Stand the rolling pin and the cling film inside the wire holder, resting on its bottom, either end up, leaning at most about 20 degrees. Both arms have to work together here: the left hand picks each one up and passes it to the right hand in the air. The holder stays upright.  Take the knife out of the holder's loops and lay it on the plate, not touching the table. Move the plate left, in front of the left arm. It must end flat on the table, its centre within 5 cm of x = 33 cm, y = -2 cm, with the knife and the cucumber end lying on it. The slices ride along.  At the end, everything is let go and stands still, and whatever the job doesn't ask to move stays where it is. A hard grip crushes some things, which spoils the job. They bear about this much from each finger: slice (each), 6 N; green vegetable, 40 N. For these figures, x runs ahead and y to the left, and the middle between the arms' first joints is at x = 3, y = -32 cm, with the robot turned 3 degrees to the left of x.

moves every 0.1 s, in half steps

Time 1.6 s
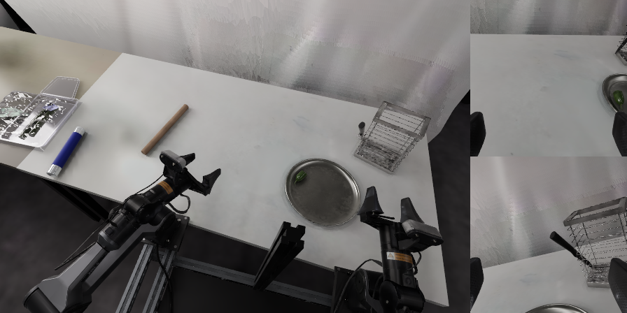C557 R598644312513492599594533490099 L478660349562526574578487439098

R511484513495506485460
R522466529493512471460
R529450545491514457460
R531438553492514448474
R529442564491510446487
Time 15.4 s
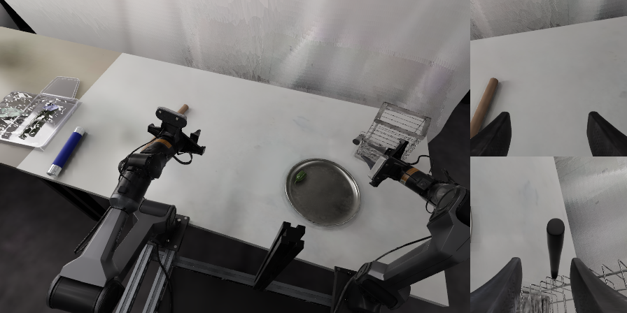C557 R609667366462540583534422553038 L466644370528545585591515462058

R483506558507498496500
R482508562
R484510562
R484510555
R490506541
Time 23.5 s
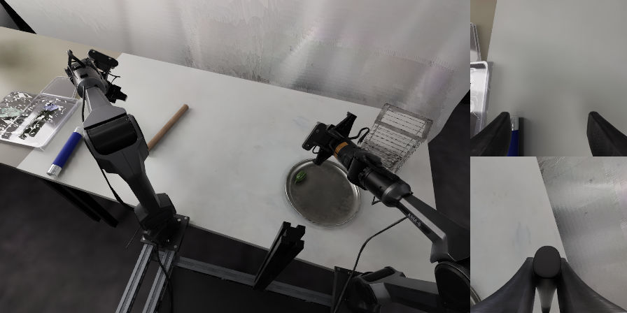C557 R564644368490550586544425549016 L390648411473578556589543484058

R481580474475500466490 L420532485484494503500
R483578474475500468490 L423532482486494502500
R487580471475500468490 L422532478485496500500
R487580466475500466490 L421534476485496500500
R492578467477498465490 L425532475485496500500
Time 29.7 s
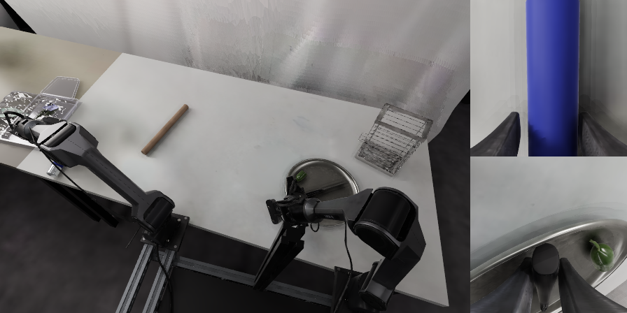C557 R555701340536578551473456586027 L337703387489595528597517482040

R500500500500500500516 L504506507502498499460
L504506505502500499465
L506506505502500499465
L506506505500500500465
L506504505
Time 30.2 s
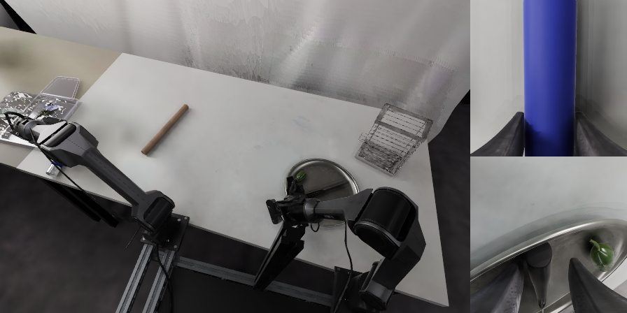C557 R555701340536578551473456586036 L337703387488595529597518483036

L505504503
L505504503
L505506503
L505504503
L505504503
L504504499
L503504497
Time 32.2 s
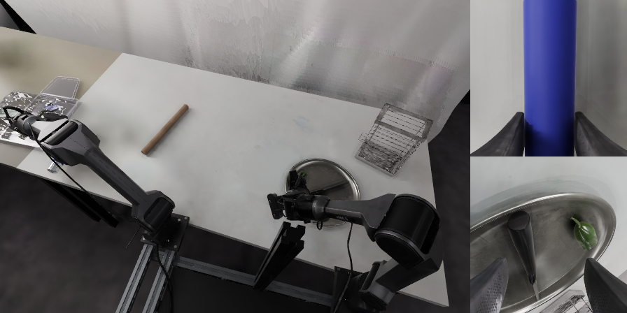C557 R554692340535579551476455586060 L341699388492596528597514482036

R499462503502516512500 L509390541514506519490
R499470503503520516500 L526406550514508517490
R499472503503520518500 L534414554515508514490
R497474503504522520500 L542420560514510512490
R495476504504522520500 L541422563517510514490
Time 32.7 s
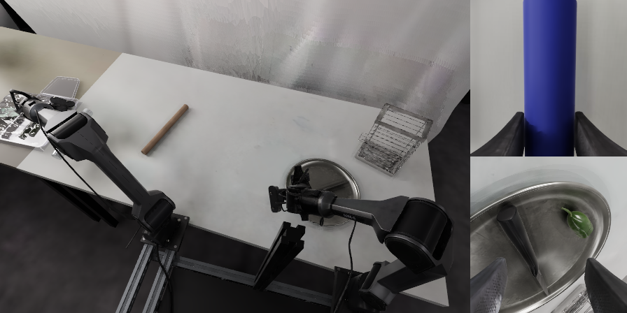C557 R554687340533582547492453588061 L350687397490594534595519476036

R493476504505524522500 L542424567517510514490
R495480504503518518500 L526432550515508514490
R495478504503520518500 L530432549517508514490
R495478504503520518500 L536430549517508514490
R493476504505522522500 L545426555519510513490
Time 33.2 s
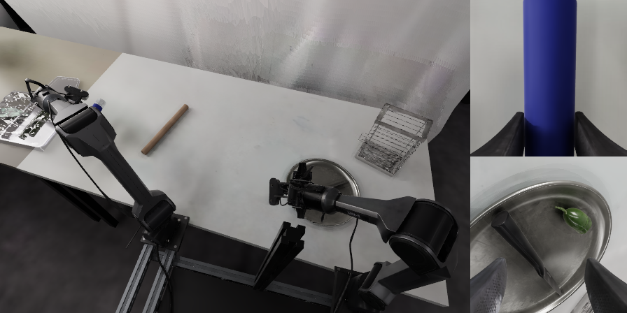C557 R554685341531585544507452588061 L360683406492592538593521470036

R493478504503518518500 L531430547517508514490
R493478504503518518500 L536430547517508514490
R491476505504520520500 L542430548518508511490
R491474505505522522500 L552428551518508511490
R493476504503518518500 L537432543518506511490
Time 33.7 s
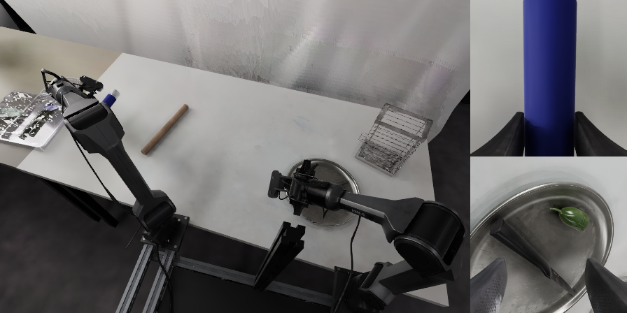C557 R554683341526587541523453585061 L372678414494590542590523464036

R490476503503518518500 L540432542518506511490
R490474503503518518500 L546430540520508510490
R489472504503522522500 L556428543520508510490
R491476505503518518500 L541432537520508510490
R491474505503518518500 L545432536519508509490
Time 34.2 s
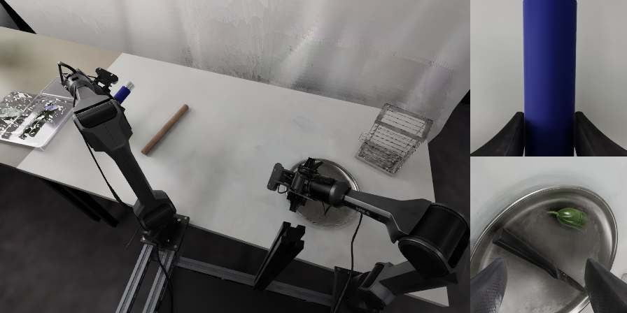C557 R553680342522590539539456581061 L386674421498588547587525458036

R491474505504518520500 L551430534519508509490
R489470505503520522500 L562428537519510509490
R489474505503516518500 L546432534519508509490
R487472504504516520500 L549432531521508508490
R489470504503518522500 L555432529521508506490
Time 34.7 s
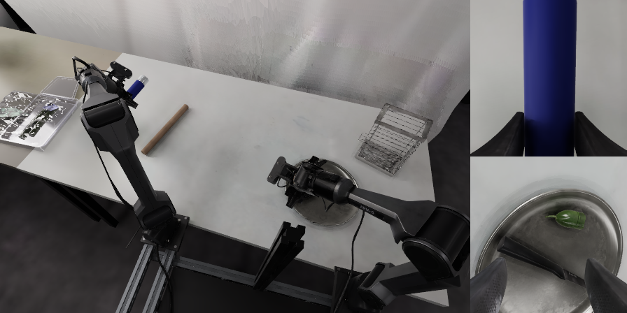C557 R552677342517591537551459576061 L398670425502587550584526453036

R487468506503520524500 L563430528521508506490
R489472505504516520500 L548434527521506506490
R487470504504516520500 L551434524521506506490
R487468504502518520500 L557432522521508506490
R485464507503520524500 L567428521523510505490
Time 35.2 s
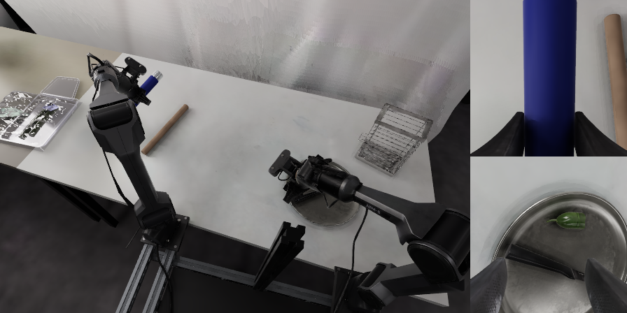C557 R551674343510593536565467568061 L413666427506584554581527448036

R487470506504516520500 L552434519520508504490
R487468506504516520500 L553434517522506504490
R485466507503516522500 L559434513522508504490
R483462507503518524500 L569430512524508503490
R487468504502514520500 L554434512521506502490
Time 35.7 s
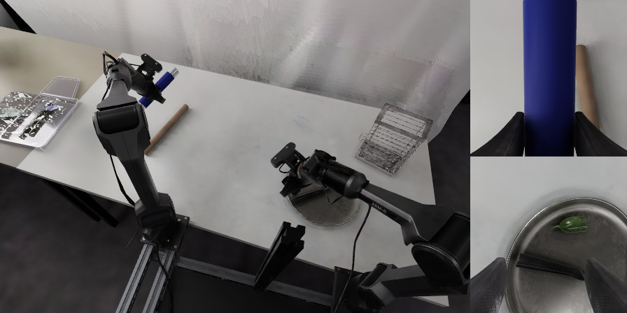C557 R549670344503593536576475560061 L428662428512581557577528442036

R487466504502514520500 L555434510521506502490
R487464504503516522500 L561434506521508500490
R485460505503518524500 L568432504523508499490
R487464504504514520500 L554436506521506500490
R487462506504514520500 L555436502521506500490
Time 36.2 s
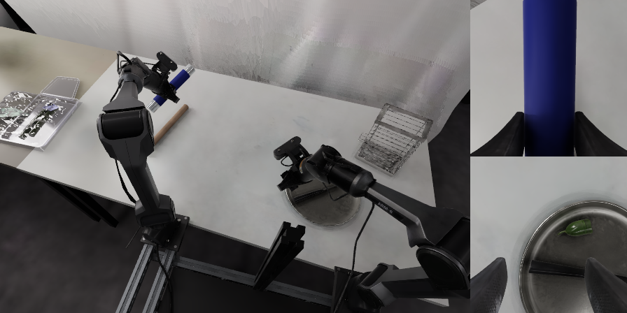C557 R548666344496593536584483552061 L441659427518579558573529438036

R487460506503516522500 L560436498523508499490
R485456507502518527500 L572434494525510499490
R487462504502514520500 L554436500523508499490
R487460504502514520500 L553436496522508497490
R485458505503514522500 L558436490522508497490
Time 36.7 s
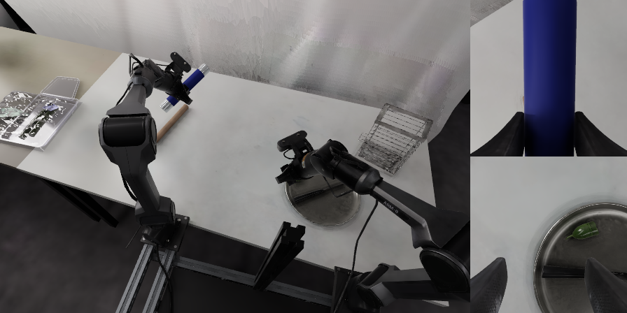C557 R547662345489593536590494542061 L456656423526576560569529434036

R485452505504516526500 L569434485522510497490
R487458504505512522500 L554438491520508498490
R485456505505512522500 L553438488522506495490
R485454507503514524500 L557438482521506493490
R483448507505516528500 L566436475523508493490
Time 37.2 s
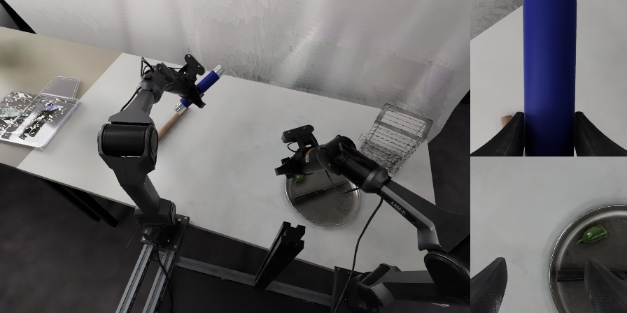C557 R545657346481591538594506533061 L470653418533573560564529429036

R487456504505512522500 L552440484521506493490
R487454504505512522500 L548440481521508493490
R485450505503512524500 L553440475520508492490
R485442507505514528500 L565438465522510491490
R487450504503510522500 L549440476520508492490
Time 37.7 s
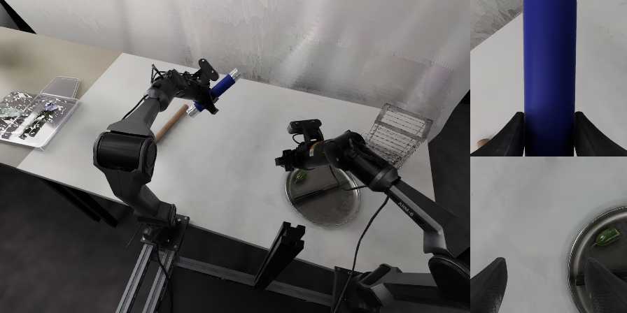C557 R543651346472587540595519523061 L483650410542569559559529424036

R488450502503510522500 L546442473520506492490
R488448502503512524500 L549442468520508490490
R486442502505514528500 L558440459519510488490
R488450502505510522500 L543442470518508490490
R488446502505510523500 L540442467517506488490
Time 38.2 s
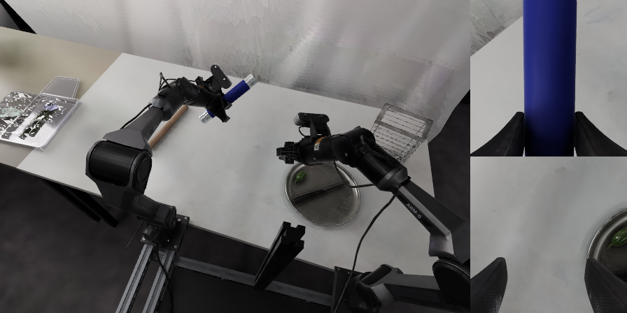C557 R542645347465584542594531516061 L493648401549566557553528420036

R488442502506510525500 L542444460519508488490
R486434502505512528500 L551444448519510486490
R488444502505508523500 L539446465517506488490
R490442501505508523500 L536446461517508486490
R489440499504508526500 L536446455516508484490
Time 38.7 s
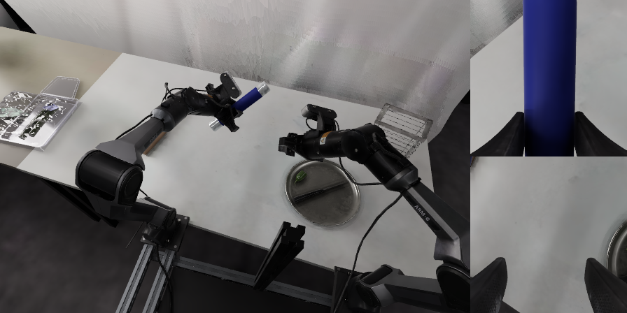C557 R541639347458579545590543508061 L502646391557563553548527417036

R489432499505510528500 L542446441517510482490
R491442499505508523500 L531448459517508486490
R491440497505508523500 L528448456516508484490
R491436497504508526500 L528448449515508483490
R491430497505508528500 L533448439515510481490
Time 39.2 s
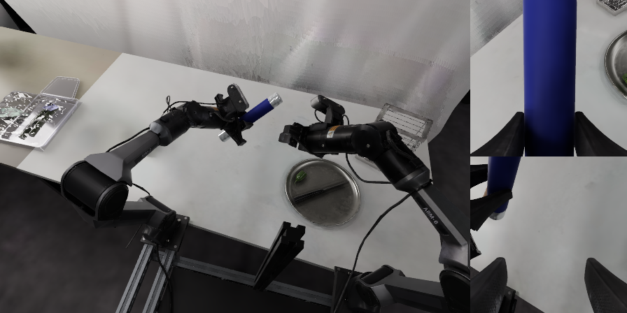C557 R539630347449571549582558501061 L511644376567557547541525412036

R492438494505506523500 L525450454514508483490
R492444494504506520500 L518450463514506483490
R494448494505504517500 L513452467512504486490
R496450493505504517500 L511454469512504486490
R496454493505504515500 L509454476512502486490
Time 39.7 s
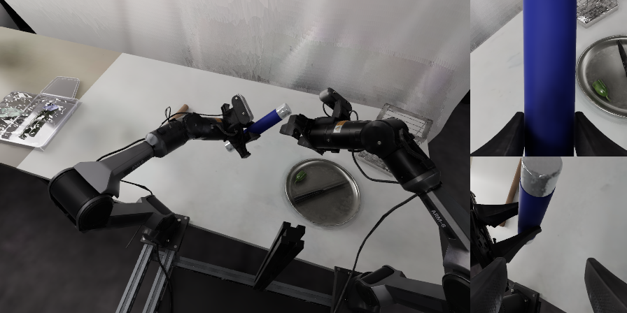C557 R539624347444565551575566497061 L516643366573554542535523409036

R496458495505502515500 L505456484513502488490
R496462495506502513500 L503454489513500488490
R496464495505500511500 L503454491513500488490
R496464495507500508500 L502456493513498488490
R496464495507500508500 L502456493513498488490
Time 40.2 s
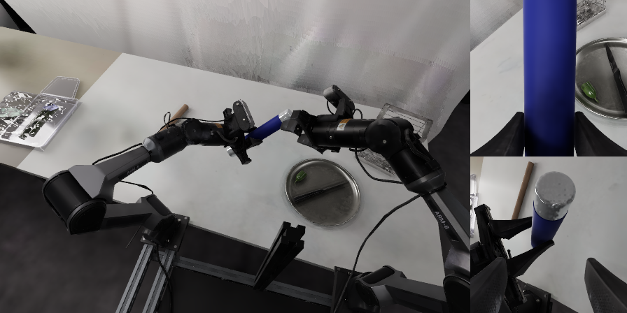C557 R538621347442563552571570496061 L517643362575552540533523408036

R496464495507502508500 L503456495511498488490
R498466494507500508500 L502456499511498488490
R498470494506500506500 L499456504512496490490
R498472494506498506500 L497456509513496489490
R496474495508498504500 L497456511513496489490
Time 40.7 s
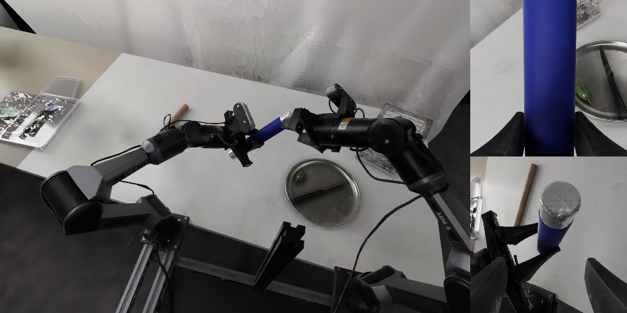C557 R538620346441561553569572494061 L518643359577552538532521408036

R499476496508498504500 L495458512514496491490
R499476496507498502500 L495458512514496491490
R499480496507498502500 L495462512512496492490
R497486499 L499472509509498495490
R497494499 L500482506505498496490
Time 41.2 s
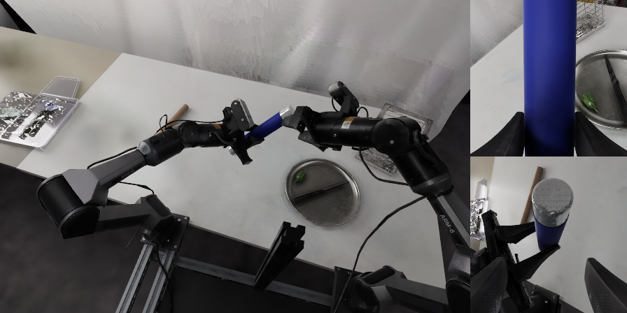C557 R538617346440559554568573497061 L517639360578547541534524409036

L499490504
hold
hold
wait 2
R498504526
R498506547
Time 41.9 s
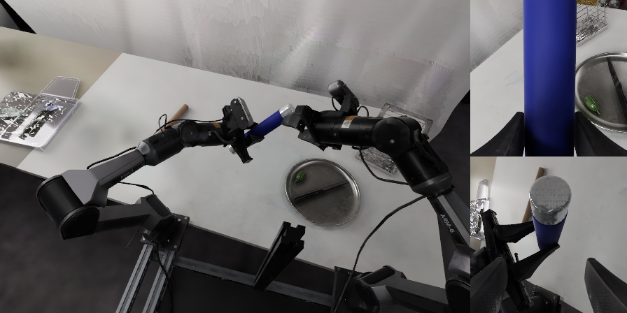C557 R538616347439558554568573498061 L517637361578546543535525410036

R495510558
R498514549
R499516542
R501512537499504498500
R501512535
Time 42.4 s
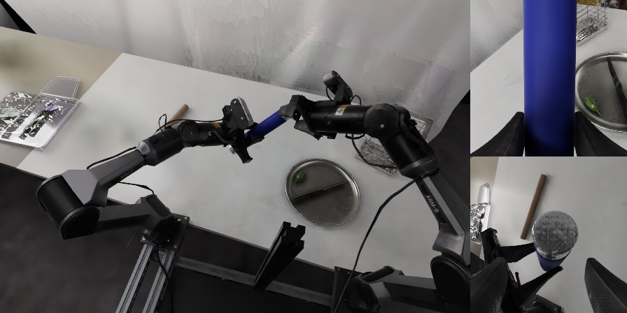C557 R537617355439558555568573499061 L517637361578546543535525410036

R502512533
R503514530
R505514528
R504514526
R503512524
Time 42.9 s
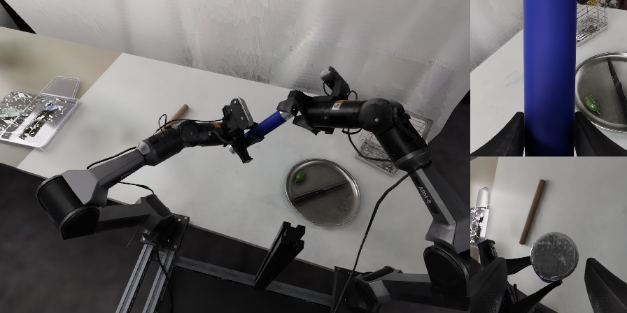C557 R536618359440558555569573499061 L517637361578546543535525410036

R503512522
R503512518
R502512512
R503510510498502501460
R503510510498502501460
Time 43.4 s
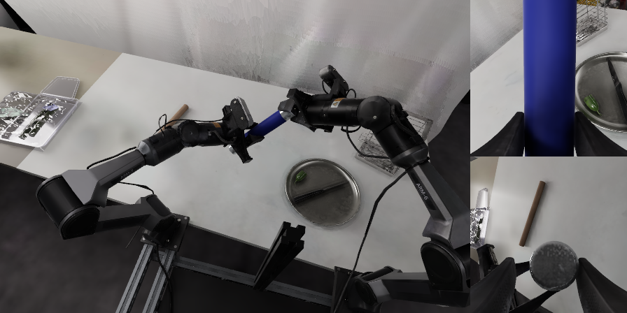C557 R536618360440558555569573499048 L517637361578546543535525410036

R503510510496502499460
R500510506496500501467 L501506497
R499510504496500501467 L501506497
R499508504498500501467 L501506497
R499508503 L503506497
